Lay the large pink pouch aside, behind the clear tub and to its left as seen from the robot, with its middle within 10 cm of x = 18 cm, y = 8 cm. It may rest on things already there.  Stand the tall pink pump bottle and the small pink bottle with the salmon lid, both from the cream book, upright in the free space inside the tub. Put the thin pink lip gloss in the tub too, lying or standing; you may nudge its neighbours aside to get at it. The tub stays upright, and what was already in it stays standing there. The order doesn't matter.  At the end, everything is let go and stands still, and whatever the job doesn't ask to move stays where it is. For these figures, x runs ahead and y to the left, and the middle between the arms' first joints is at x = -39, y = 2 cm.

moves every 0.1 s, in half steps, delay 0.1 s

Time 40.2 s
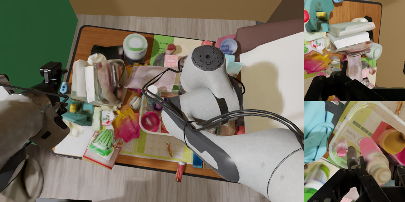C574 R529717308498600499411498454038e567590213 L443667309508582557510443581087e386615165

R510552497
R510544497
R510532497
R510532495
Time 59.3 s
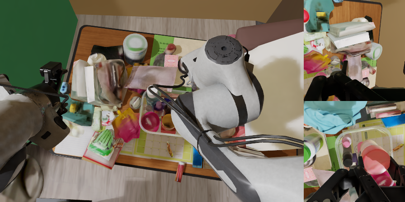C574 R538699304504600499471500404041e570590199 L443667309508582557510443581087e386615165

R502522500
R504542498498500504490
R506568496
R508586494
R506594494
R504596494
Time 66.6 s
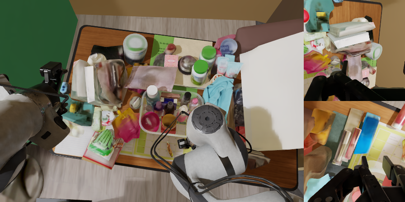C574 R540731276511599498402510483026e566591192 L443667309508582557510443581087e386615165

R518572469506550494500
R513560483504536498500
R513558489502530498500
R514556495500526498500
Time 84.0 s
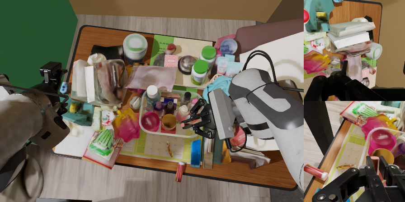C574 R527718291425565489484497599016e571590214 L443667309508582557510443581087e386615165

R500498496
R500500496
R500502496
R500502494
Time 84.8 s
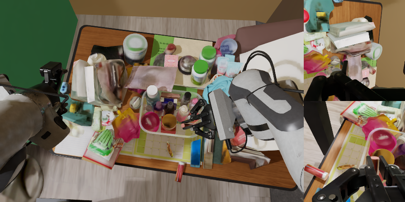C574 R527718290425565489484497599016e571590213 L443667309508582557510443581087e386615165

hold
R500520502
R502540502
R502560504
R502576508
R501580512
R499578514
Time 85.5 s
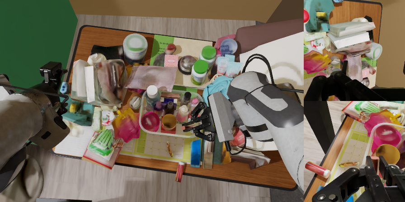C574 R528723289425565489484498599016e571591217 L443667309508582557510443581087e386615165

R497558516
R497550520
R497546520
R497538520
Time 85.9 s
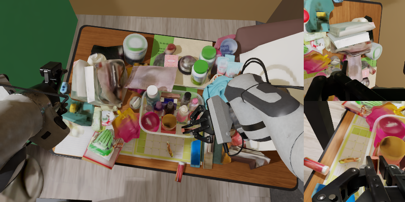C574 R528729289425565488484499599016e571592224 L443667309508582557510443581087e386615165

R497538520
R497538520
R497538520
R497540520
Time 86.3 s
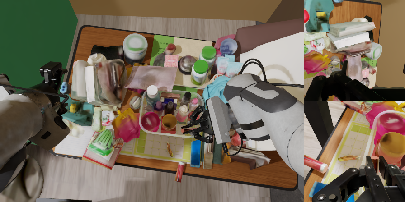C574 R529732289425565488484499599016e571593227 L443667309508582557510443581087e386615165

R497540520
R499540520
R499536518
R499530518
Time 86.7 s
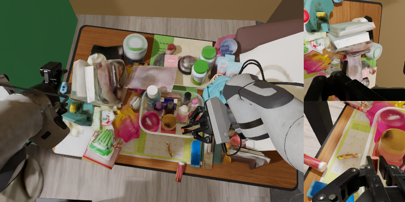C574 R529735290425565488484499599016e572594230 L443667309508582557510443581087e386615165

R499526518
R499522518
R499520518
R497518514
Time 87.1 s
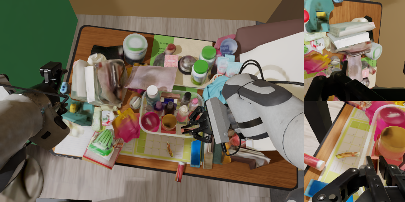C574 R529736290425565489484498599016e572594232 L443667309508582557510443581087e386615165

R497512510
R496506506
R498500502
R498498500
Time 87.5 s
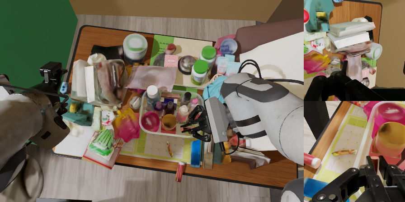C574 R529739292425565489484497599016e572595235 L443667309508582557510443581087e386615165

R500496500
R500496498
R500496498
R500496498
R500496498
R500496498
R500496498
R500496498
R500496498500500500514
R500496498500500500507
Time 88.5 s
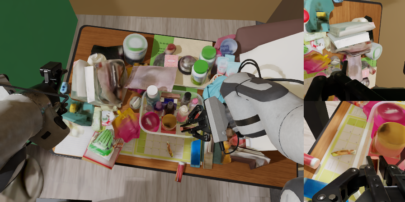C574 R528739292425565490484497599016e572595235 L443667309508582557510443581087e386615165

R500498498500500500507
R500498496
R500500496
R500500496
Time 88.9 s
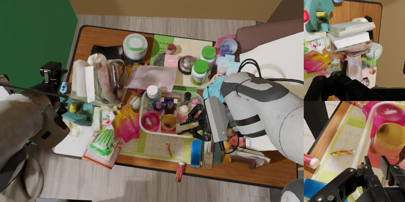C574 R528738292425565490484497599022e572595235 L443667309508582557510443581087e386615165

R502500496
hold
hold
hold
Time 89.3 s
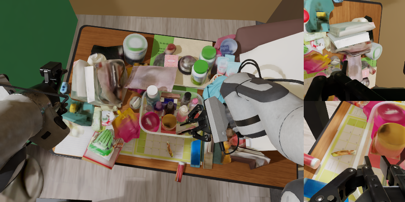C574 R528738292425565490484497599022e572595234 L443667309508582557510443581087e386615165

R498480500
R496462500
R496438498
R496420496
R500396492
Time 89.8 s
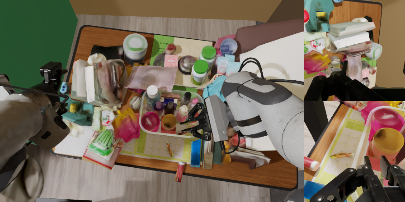C574 R528734293425565491484496599022e571594230 L443667309508582557510443581087e386615165

R503378490
R527368488498498494500
R551366489497500490500
R588378489499500482513
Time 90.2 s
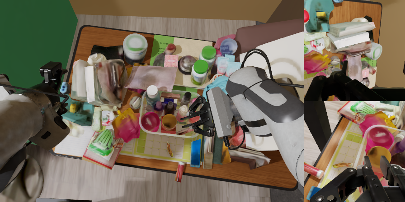C574 R528715293426567489482496598022e571591213 L443667309508582557510443581087e386615165

R612388490501500476513
R628400491500498472520
R632406494498498470511
R632412498498498472517
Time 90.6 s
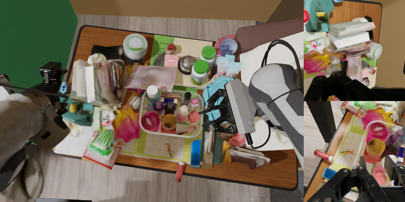C574 R542702292434575490481496598039e570590197 L443667309508582557510443581087e386615165

R630418501498498472510
R616428501497498476516
R604438502495498478508
R582454501495500482507
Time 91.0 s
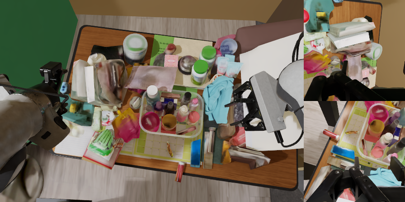C574 R559690292445583492480496598057e569591189 L443667309508582557510443581087e386615165

R566466502493500486500
R546480499494500492500
R532488498492500494500
R524492499492500496500
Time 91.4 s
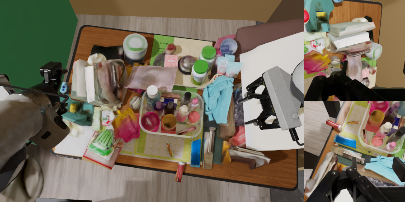C574 R566685293450586492479497598060e568592187 L443667309508582557510443581087e386615165

R522494499492500498500
R522494499494500498500
R522496501494500498500
R518496503
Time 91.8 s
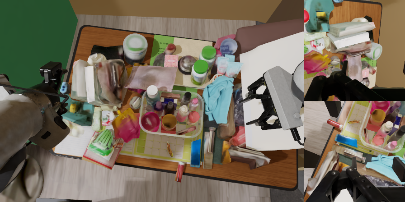C574 R567685292451587491479498598060e568592187 L443667309508582557510443581087e386615165

R512498503
R506502504
R502504504
hold
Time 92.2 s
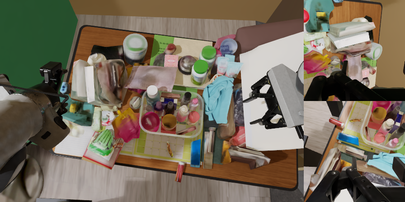C574 R569684292451587490480500598060e568591189 L443667309508582557510443581087e386615165

hold
hold
hold
hold
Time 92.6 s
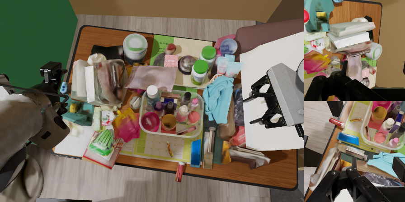C574 R569685293451587489480500598060e569591190 L443667309508582557510443581087e386615165

hold
hold
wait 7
R498502496
R498502496
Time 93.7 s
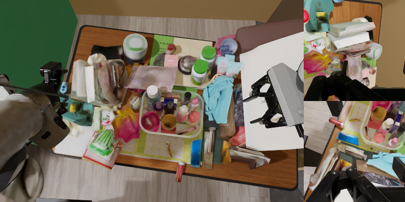C574 R569684293451587490480500598060e568591189 L443667309508582557510443581087e386615165

hold
hold
hold
hold
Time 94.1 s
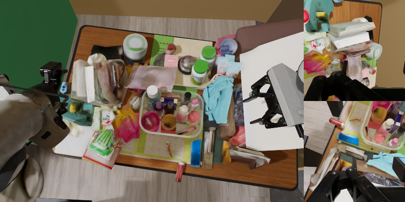C574 R569684293451587490480500598060e568591189 L443667309508582557510443581087e386615165

done
